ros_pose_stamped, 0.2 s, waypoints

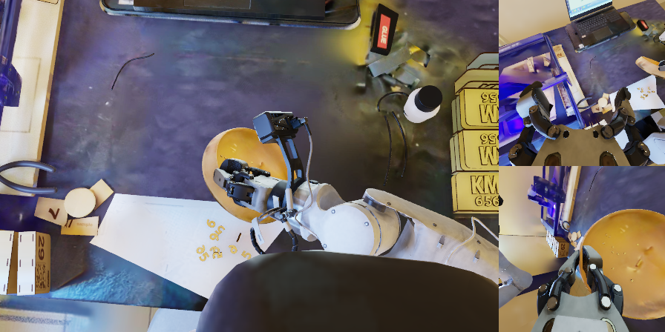R 323 96 152, 33 81 -48, 28 -57 -77, 5. L 358 440 311, 77 -32 -56, -40 -92 -2, 120. Camera 176 38 991, 19 2 -98, 8 -100 0
right_pose: {position: {x: 0.3230, y: 0.0965, z: 0.1518}, orientation: {x: -0.858, y: -0.047, z: -0.217, w: 0.463}}
right_gripper: {position: 0.0047}
left_pose: {position: {x: 0.3581, y: 0.4396, z: 0.3108}, orientation: {x: 0.862, y: -0.187, z: 0.464, w: 0.086}}
left_gripper: {position: 0.1202}

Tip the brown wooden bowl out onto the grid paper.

right_pose: {position: {x: 0.3277, y: 0.1002, z: 0.1308}, orientation: {x: -0.858, y: -0.160, z: -0.262, w: 0.412}}
right_gripper: {position: 0.0000}
